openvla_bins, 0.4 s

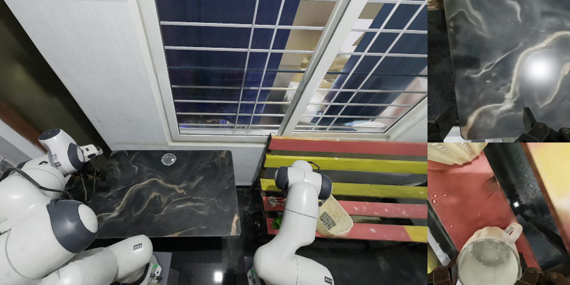R 559 460 1325, -4 64 77, -49 66 -57, 70. L -615 192 903, -2 64 77, 100 4 0, 87. Camera 1081, 3 -64 -77

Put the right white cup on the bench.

128 128 128 128 128 128 103 128 128 128 128 128 128 255
